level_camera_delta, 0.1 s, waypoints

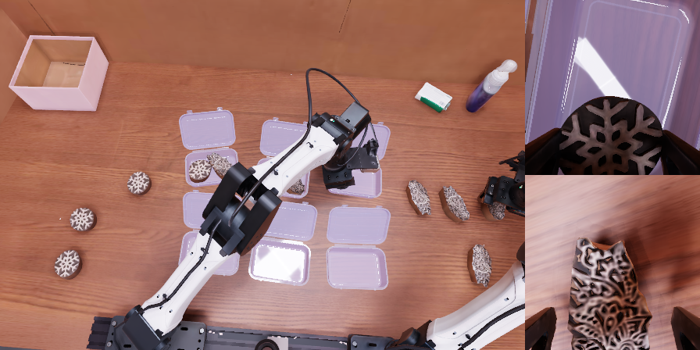R 598 774 273, 7 99 14, 93 -1 -37, 71. L 209 770 346, 35 94 2, 4 0 -100, 59. Camera 803, 1 91 41, 100 -1 0

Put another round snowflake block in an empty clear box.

R497503498499500502438 L500500500500500500505
